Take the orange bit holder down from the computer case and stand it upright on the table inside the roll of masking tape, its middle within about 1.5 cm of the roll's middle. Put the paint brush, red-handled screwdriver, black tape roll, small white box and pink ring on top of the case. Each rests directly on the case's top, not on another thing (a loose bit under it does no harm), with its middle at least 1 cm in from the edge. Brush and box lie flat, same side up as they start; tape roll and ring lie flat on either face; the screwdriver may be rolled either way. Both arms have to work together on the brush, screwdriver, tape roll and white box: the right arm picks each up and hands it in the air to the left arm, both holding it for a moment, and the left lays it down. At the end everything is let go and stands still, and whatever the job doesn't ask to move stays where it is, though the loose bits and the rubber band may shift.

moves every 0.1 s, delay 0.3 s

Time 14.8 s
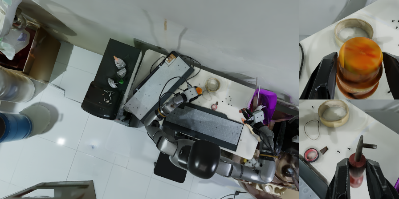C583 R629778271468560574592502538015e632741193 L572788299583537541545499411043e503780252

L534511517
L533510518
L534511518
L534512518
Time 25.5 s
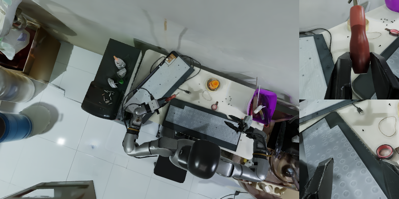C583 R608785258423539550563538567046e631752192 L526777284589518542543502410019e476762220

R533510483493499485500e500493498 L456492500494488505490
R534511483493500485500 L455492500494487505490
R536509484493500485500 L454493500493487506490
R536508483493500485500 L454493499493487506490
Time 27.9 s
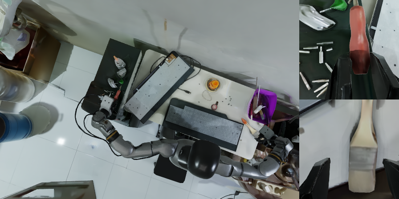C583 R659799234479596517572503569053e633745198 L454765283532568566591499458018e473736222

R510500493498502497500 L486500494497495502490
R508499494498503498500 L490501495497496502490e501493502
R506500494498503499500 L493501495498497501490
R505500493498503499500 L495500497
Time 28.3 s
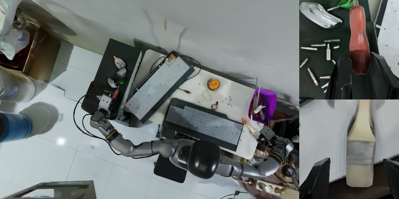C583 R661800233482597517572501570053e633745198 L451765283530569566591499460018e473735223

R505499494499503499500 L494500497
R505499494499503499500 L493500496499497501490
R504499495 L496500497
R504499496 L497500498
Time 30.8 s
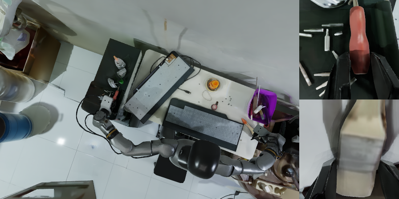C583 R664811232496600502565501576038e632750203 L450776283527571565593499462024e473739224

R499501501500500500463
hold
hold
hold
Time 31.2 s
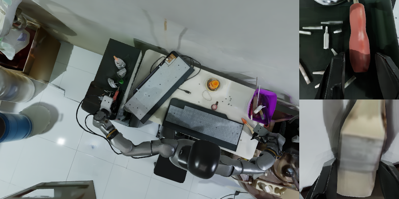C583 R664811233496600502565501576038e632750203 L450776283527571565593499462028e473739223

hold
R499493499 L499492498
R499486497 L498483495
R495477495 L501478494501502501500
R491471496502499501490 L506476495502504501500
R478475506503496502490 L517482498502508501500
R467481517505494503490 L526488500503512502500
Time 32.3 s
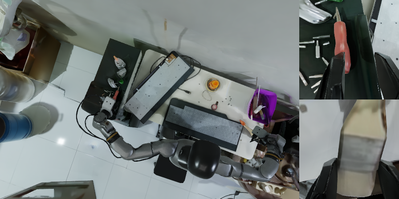C583 R657802232495600501561502579038e632741195 L456767281532570564589502454028e473735219

R465488523505492502490 L531497502503513503500
R474490518505494502490 L524497502503510503500
R474491518504495502490 L524497502503511503500
R470491519505494502490 L527497502503512502500
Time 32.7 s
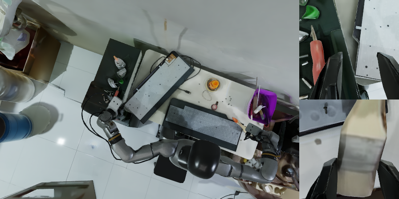C583 R646799237492600504555501584038e632738194 L465766281539569561582505443034e474734216

R464489523505493502490 L531497501504514503500
R473492517504495502490 L523498501503510502500
R473492516504495502490 L523498501503510503506
R470492517505494502490 L526498501503512503506
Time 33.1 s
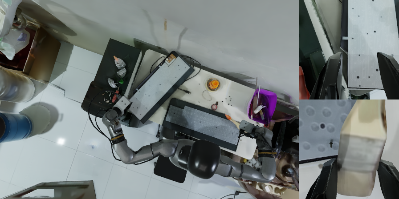C583 R637797242490599507549499587038e632738195 L473766282544569558574509433034e474734215

R463491521506492502490 L532499500504514504500
R474493515504495501490 L523499500503510503500
R475494513504496501490 L523499500503511503500
R471495515505495501490 L525499501503512503500
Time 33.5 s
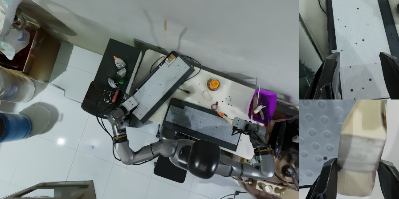C583 R626795248485598510543497590038e633740198 L482766282550568553564512424039e474735214

R465493518506493502490 L530500501503514504500
R465494518506494502490 L531501500503514504500
R465494517506494502490 L531501499504514504500
R465495517507494502490 L530501499504514504500
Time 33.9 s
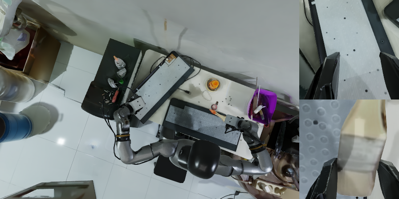C583 R613793255481597514535493593038e633744204 L492766282556569547550517415039e474734215

R466495517507495502490 L530502499504514504500
R465495518507495502490 L530502500503515504500
R465495518507495502490 L530502499503514504500
R465495517508495502490 L529502499503514504500
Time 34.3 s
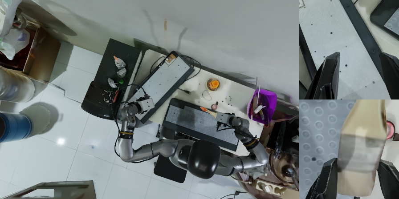C583 R602792260476595518529489595038e632748211 L502767281559570539536520409039e474734217

R465495517508495503490 L529502499504514504500
R465495518508495503490 L528502499504513504500
R465495518509495503490 L529503499504513504500
R465495519509496503490 L529503499503513504500
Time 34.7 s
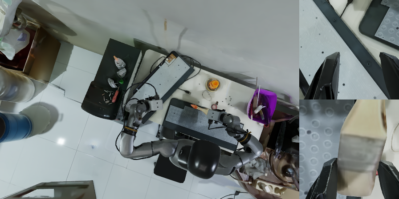C583 R587791266470593524522483596038e627752222 L514769280562573529516524404039e474733223

R466495518509496503490 L527503499503513504500
R479495514507498501490 L517501500503508503500
R484495512506498501490 L513500501503506502500
R483495512506498501490 L513500501503506502500
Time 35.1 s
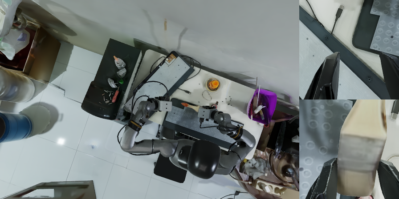C583 R573791271464589529517476596038e621756230 L525771279563575519498527404039e475732229

R479495512506497502490 L514500501503507502500
R483495511506498502490 L512499501502506502500
R487494510505498501490 L510499502502504501500
R488494508505498501490 L508499502502503501500
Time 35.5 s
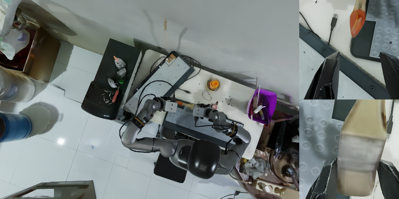C583 R567791274462587531515472595038e617758234 L530772279562577515489528405039e476732234

R489494508505498501490 L506499502502502501500
R490494507504498502490 L505498502502503501500
R491494507504498501490 L505498502503502500500
R491494506504498501490 L505498503503502500500
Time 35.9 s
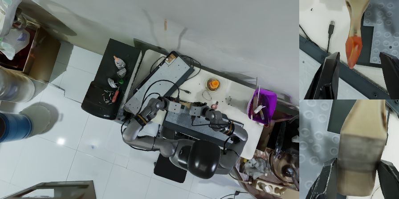C583 R562790276460585534513469594038e614758236 L534773278562578511481528406039e477731238

R491494506504498501490 L505498502503502500500
R493494505504499501490 L503498502
R495494505504499501490 L501497502
R497494504503499501490 L500497503
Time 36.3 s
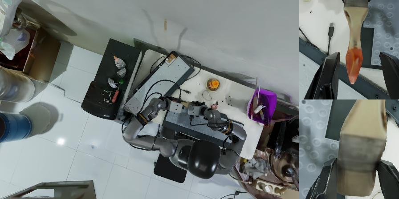C583 R560791277459585534513468594038e613759237 L536773278561578510479528407039e478731239

R497494503 L500497503
R497494503 L500497502
R497494503 L500498502
R498494503
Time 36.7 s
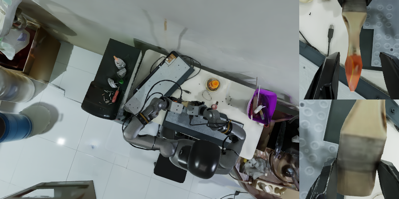C583 R559790278458584535513467594038e612759237 L537773278561579509477529407039e478731240

R498496502
R499498501
hold
hold
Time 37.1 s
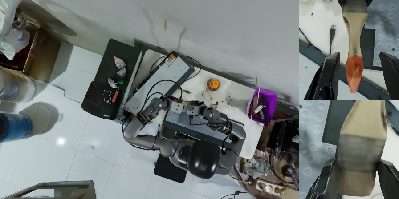C583 R559789278458583536512466593038e612759238 L537773278561578510477530407039e478731240

hold
L505506502
L509512504
L509514504499500501500
L507513503
L505511503
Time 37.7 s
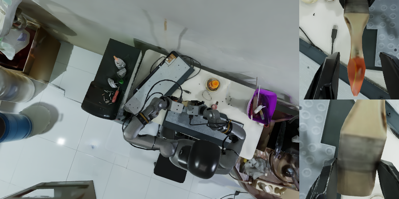C583 R558789279458583536512466593038e612759238 L538773279562578511478531408039e478731241

L504511502
L502508502
L503507501
L503507501
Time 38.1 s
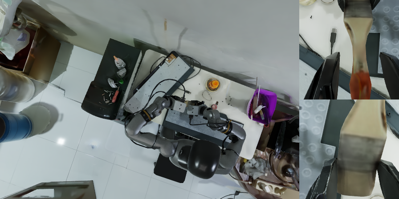C583 R558789279458583536512466593038e612759238 L541777280561579510476530408039e480731245

L504508500
L503508500
L502505500
L500503500
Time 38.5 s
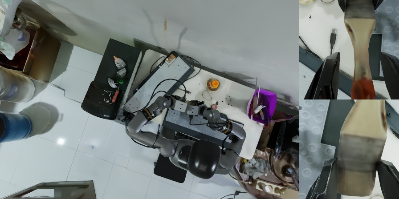C583 R558789279458583536512466593038e612759238 L543779281561579510477530408039e481731246

L500502500499499500461
L500502499499499500461
L500501499499499500476
L499502499499499500476
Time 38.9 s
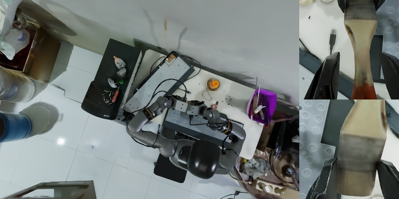C583 R559789279458583537512465593038e612759238 L543781281561579510477530407032e482731247

L499502499499499500476
hold
hold
hold
hold
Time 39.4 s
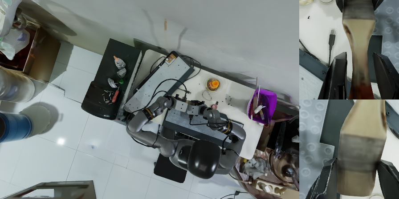C583 R559789279458583537512465593038e612759238 L543781281561579510477530407025e482731247

R499500500500500500516
R499500500500500500516
R499500500500500500513
L502498500
L502498500
L502498500
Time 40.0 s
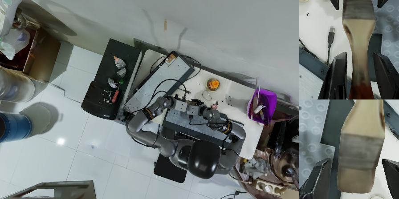C583 R558789279458583536512465593051e612759238 L543782281560579511478529407025e482731247

L502498499
R506493496 L492498501
R512485492500502500500 L483498503501500499490
R522486489501507504500 L472494506502495498490
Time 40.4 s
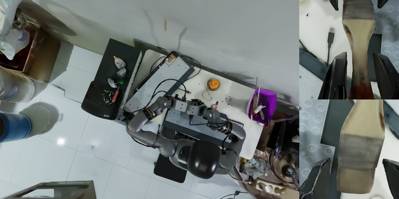C583 R558789279458583536512465593052e612759238 L543781281560579510478529407025e482731247

R529492489502511506500 L467492505501492497490
R534501490502515509500 L465487505502489496490
R535504493504516509500 L465485505502488495490
R525503496503512507500 L475489504501491496490
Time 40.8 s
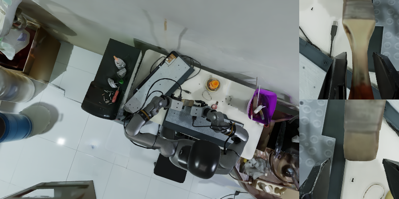C583 R564786276458582539518466592052e616758234 L536779282562577514482531406025e479731242

R525502497505512507500 L476487504501491495490
R529505496504514508500 L472484505501489494490
R527505496503512507500 L475486505502490495490
R526501498505512507500 L475485505502490495490
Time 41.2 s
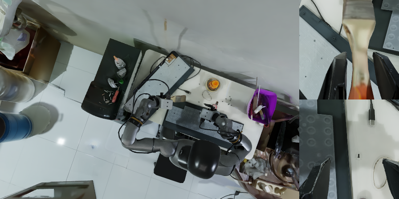C583 R575788273458578548538467587052e622765222 L525774284563574524497534406025e475732232

R530504496505514507500 L471484505502488494490
R526505496503512506500 L475486505501489495490
R527502497504512506500 L475486505501490495490
R532505494504514507500 L471483505501488494490
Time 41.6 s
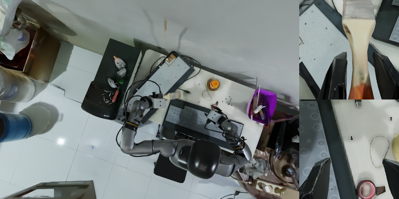C583 R586791271461572557556470577052e623769209 L515769286564569535512536407025e474732226

R528506493502512505500 L474485505501489495490
R528503495504512505500 L473485505502489495490
R532505492503514506500 L469485506502487494490
R527506491502513505500 L473487505501489495490
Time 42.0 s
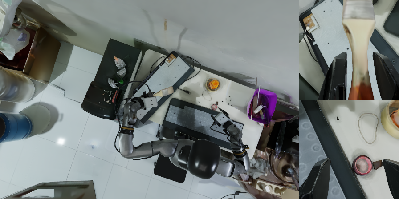C583 R596794269465567565571473565052e622771196 L505764288562564545527537411025e474733221

R527503492504513505500 L472487505501488494490
R530505490504514506500 L468486506501486494490e499506497
R526506490502512505500 L473489505501488494490
R528504491503512504500 L469491505500486494490
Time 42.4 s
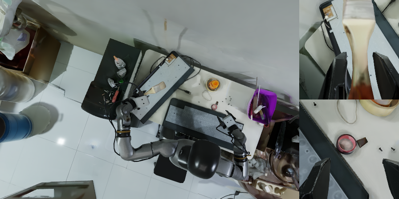C583 R606796266473563573582475552052e619772188 L495759290559559555541537417025e474734219

R531506488503514505500 L464493505499484494490
R526506488502512505500 L470493504500486495490
R526504488502512505500 L470493505501485494490
R529505487502514505500 L467494506501484493490
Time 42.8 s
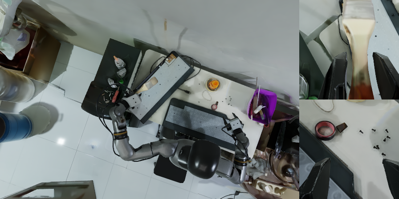C583 R616798263482559579591479536052e615773182 L485755292553554565557535425025e473736218

R534508484503516506500 L459495507500479491490
R536507483503517505500 L458499507499478491490
R534506483503516505500 L460503506499479491490
R531506483502515504500 L463505505499480492490
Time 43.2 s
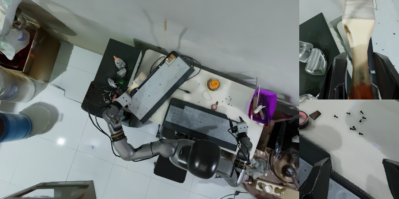C583 R627800259493555583597484519052e612774179 L473752294544549576572531438025e473736218

R530506483502514504500 L465508505499480492490
R530506483502514504500 L466510505498480492490
R530506483502514504500 L467513505498480491490
R529506483502514504500 L467516504497480491490
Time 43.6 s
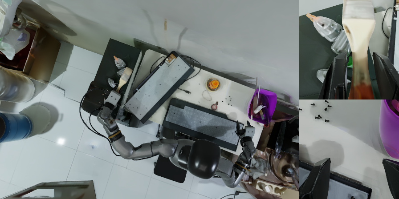C583 R639801254507552585599489499052e609775177 L459752296528544585588523459025e473737220

R529505483502514504500 L468519503497479492490
R528504484502513504500 L471520503496481492490
R519503488501509503500 L481516501497487495490
R516503489501507502500 L485515501496489496490
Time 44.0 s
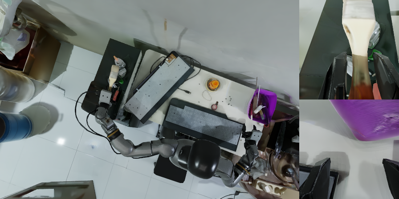C583 R649803249520550585598494481052e608776177 L448755298511543590597513482025e473738223

R514503489501507502500 L487514500497490496490
R514503490501507501500 L486515501497490496490
R511502491501506501500 L489512501497492497490
R508501493500504501500 L493510501497495498490
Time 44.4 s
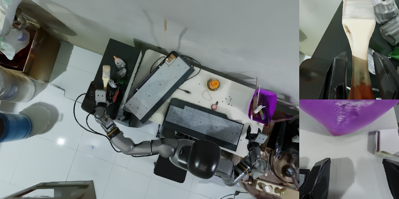C583 R657804246528549583595497469052e608776178 L441760299499544590600506498025e473739225

R506501494 L495508500497496498490
R506501494500503501500 L494508501498496498490
R507501493500503501500e499502501 L494508501498495498490
R507501493500503501500 L494508501497495499490
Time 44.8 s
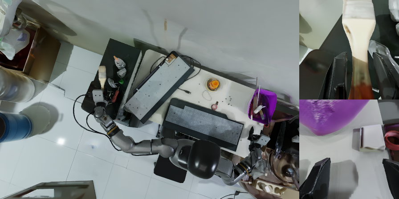C583 R661805244533548581593499463052e608777179 L437763299492545589600502508025e473740227

R507503492499503500500 L495508501497496499490
R504503493 L497506501497497499490
R501502496 L499504500
R500500497 L501503500
